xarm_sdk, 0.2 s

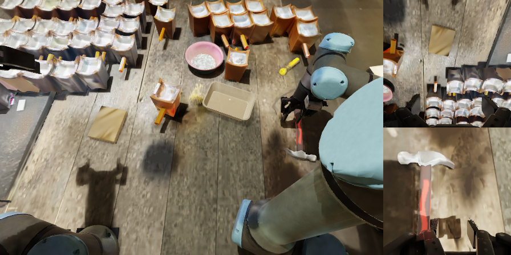R 442 -395 59, -23 2 -97, 19 98 -2, 44. L 377 362 420, 49 0 -87, 0 100 0, 88. Camera 80 2 755, 42 -1 -91, -1 -100 1
right.set_servo_cartesian([441.8, -394.8, 59.2, -178.8, -13.2, 168.9])
right.set_gripper_position(431)
left.set_servo_cartesian([377.2, 362.2, 420.1, 179.8, 29.0, -179.9])
left.set_gripper_position(850)

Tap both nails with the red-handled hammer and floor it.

right.set_servo_cartesian([420.9, -438.5, 43.1, -180.2, -15.0, 169.8])
right.set_gripper_position(437)
left.set_servo_cartesian([377.2, 362.3, 420.2, 179.8, 29.1, -179.9])
